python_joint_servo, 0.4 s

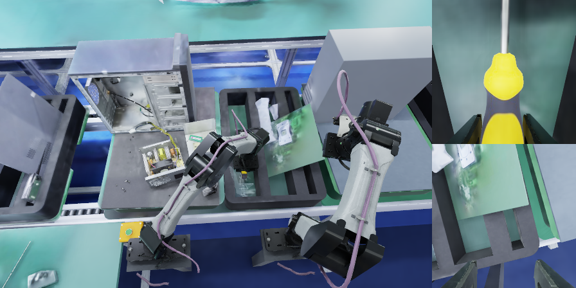R joints -31 66 72 -73 -7 -15, 218 -340 359, 39 -10 -91, -27 -96 -1, 39. L joints -48 146 104 -49 0 -46, 307 -106 41, -2 1 -100, -3 -100 -1, 28. Camera -111 38 1001, 50 -3 -86, -6 -100 0
right.servo_j([-0.547, 1.147, 1.253, -1.275, -0.120, -0.253])
right.gripper.move(0.039)
left.servo_j([-0.830, 2.547, 1.809, -0.854, 0.002, -0.803])
left.gripper.move(0.028)

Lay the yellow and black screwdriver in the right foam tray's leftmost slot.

left.servo_j([-0.828, 2.547, 1.796, -0.834, 0.003, -0.800])
left.gripper.move(0.039)
